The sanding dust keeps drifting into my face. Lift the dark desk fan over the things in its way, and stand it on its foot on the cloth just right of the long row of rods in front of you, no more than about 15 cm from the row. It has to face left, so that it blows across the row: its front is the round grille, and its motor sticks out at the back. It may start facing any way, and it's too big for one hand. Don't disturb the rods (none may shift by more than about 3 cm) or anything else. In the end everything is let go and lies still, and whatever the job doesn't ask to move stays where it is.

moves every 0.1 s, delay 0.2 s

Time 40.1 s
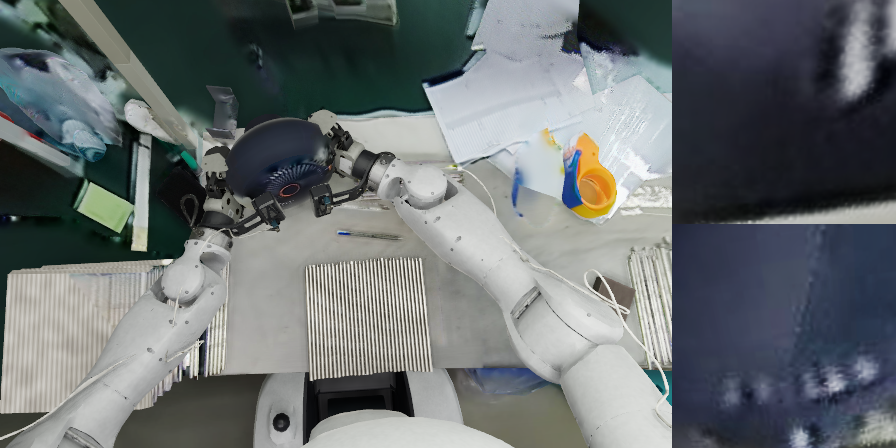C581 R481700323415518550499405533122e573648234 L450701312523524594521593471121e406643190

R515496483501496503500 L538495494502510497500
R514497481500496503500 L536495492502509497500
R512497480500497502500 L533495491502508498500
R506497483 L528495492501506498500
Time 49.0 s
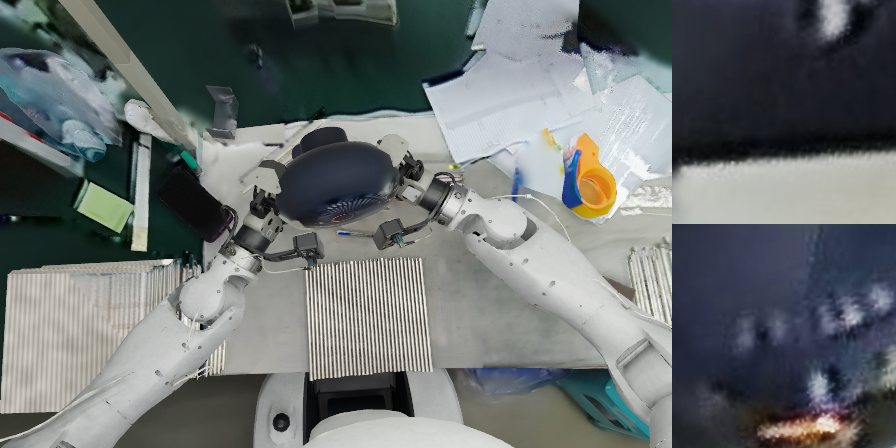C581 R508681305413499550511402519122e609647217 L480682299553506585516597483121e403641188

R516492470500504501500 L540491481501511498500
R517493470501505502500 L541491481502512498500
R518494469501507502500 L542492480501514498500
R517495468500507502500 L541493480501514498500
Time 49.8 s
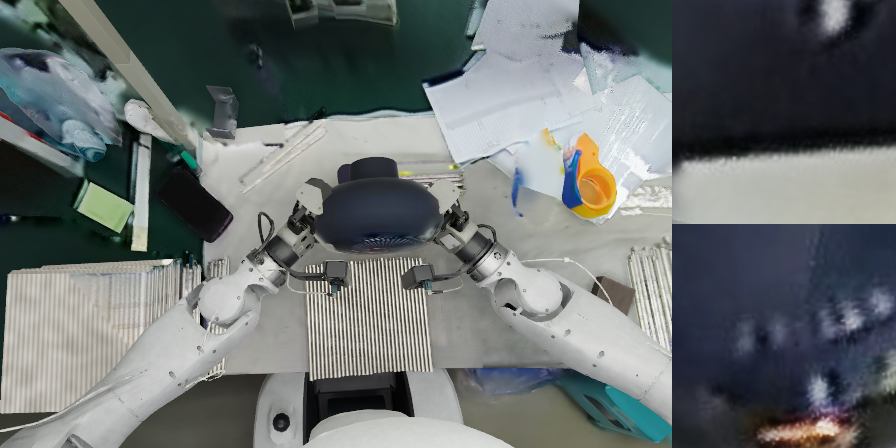C581 R529681288429500571515402515122e625639199 L500681289573506568511597479121e405643191

R517495467501508502500 L543493478500515498500
R516495468500508501500 L543493478500515498500
R516494468500508501500 L543492478500514498500
R517494468501508502500 L544492477501514498500
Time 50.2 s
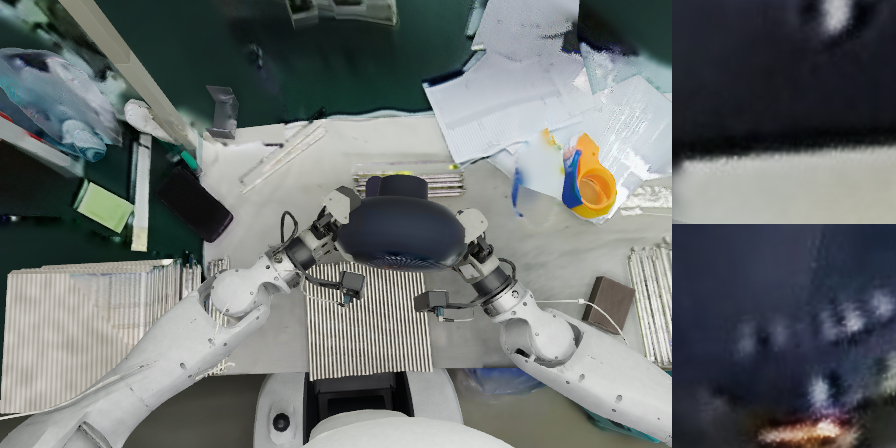C581 R540681278442499582518402512122e630634190 L511681284583507556507597477121e408644195

R515495469501507502500 L542493477500514498500
R514495469501506501500 L542493477500513498500
R515494469501507501500 L543492476500513498500e519509508
R515495471501507501500e502492477 L542493475500512498500e519509508
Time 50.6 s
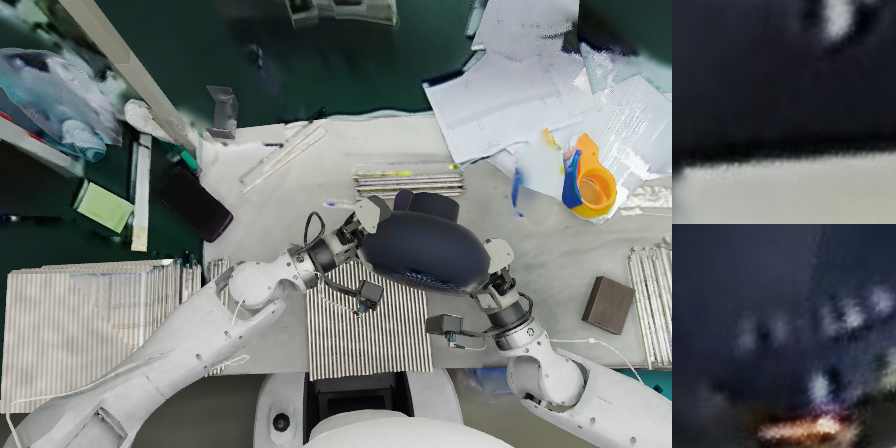C581 R551681267455498589519402508122e633629183 L523681278590508543503597476121e412646199

R514497471501506501500e499494474 L542494475500512497500
R516498470501508502500 L544495474500513498500
R513498475501507502500 L540495476500512498500
R512500475501507502500 L540497476500512498500
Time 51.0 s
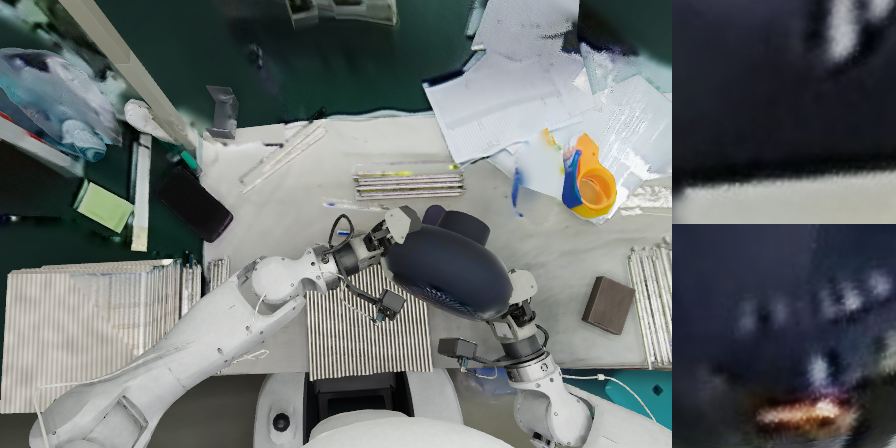C581 R560681256467498594520402505122e633627175 L535682272594509532499597475121e418648203

R515503474501510502500 L543500473499514499500
R509502480501507502500e487502466 L534499477499511499500
R507503481500507502500e481503460 L533500477499512500500
R512506478500511502500 L539503474498515500500
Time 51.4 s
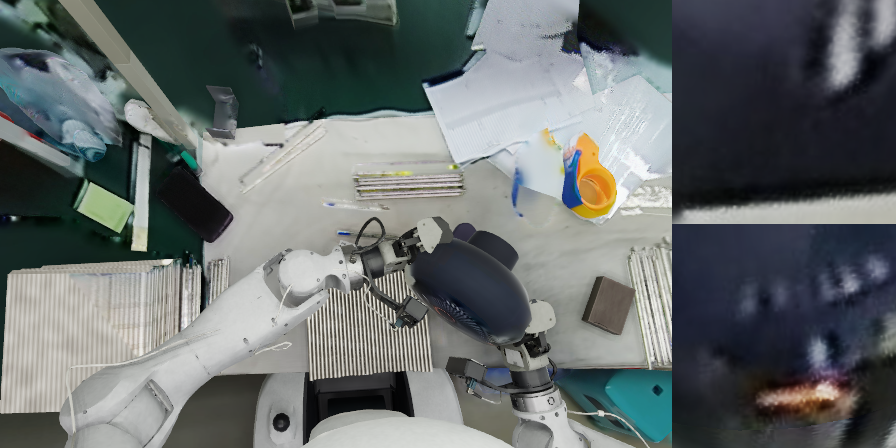C581 R567684247479498598522402503122e629626165 L546685268597511521494597475121e426649208

R512510476500513503500 L542507473498516502500
R509511478500513504500 L539508475498516503500
R506511481500514504500e407500420 L536508475498517503500
R509510482500516504500e404500438 L535507474498517502500
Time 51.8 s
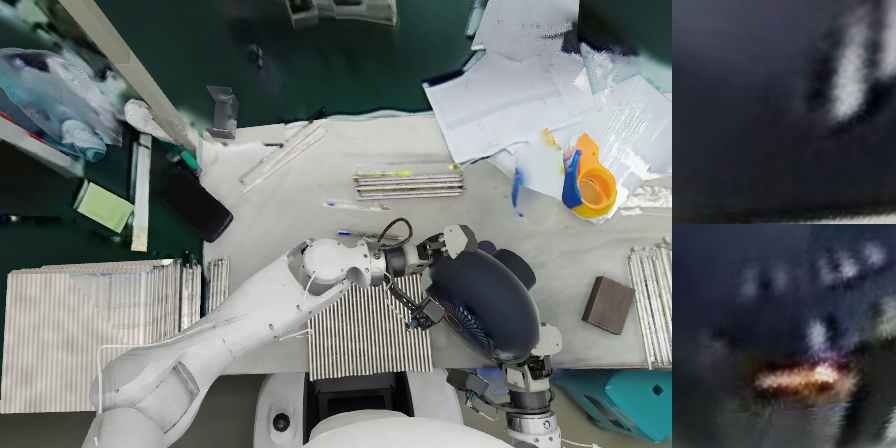C581 R571689239493500600525403501122e615627147 L556690264598517505485595473121e435649214

R506505489500512503500 L526502477499512500500
R502504495501509502500 L521501481499510500500
R499505496502507501500 L519503482499510501500
R498504497502506501500e454503493 L518502483500509501500
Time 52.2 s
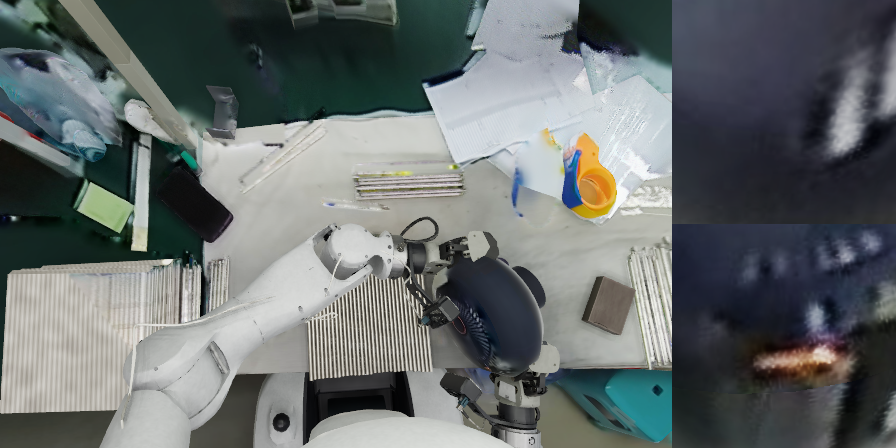C581 R574693233510501600528404498122e588628129 L564695261597521492478594474121e444647220

R497503500502505501500 L516500485500508500500
R495503502502504501500 L515500486500508499500
R495502503502504501500 L514500487500507499500
R494500504 L512498487500506499500
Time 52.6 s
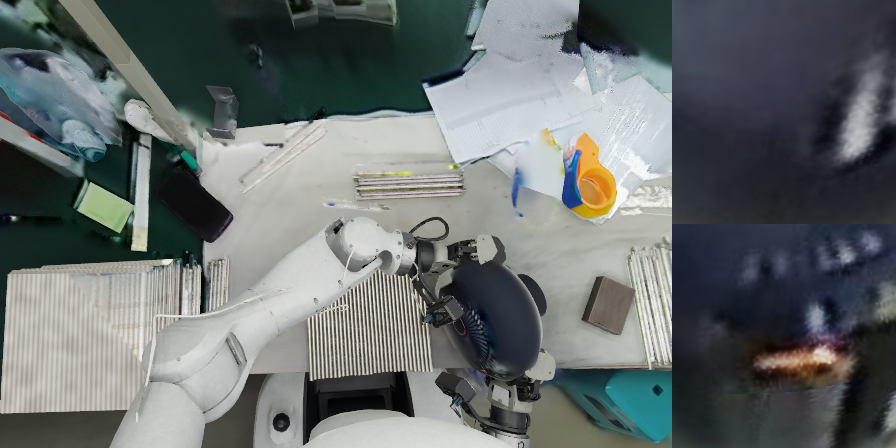C581 R574697230518501598529405495122e574629127 L566698259596524485473593476121e450646223

R494499504502501500500 L512497488500506498500
R494500503502501499500e473503504 L512498488500506498500
R493500503502502500500 L512498489500505498500
R494499503 L511497489500505498500
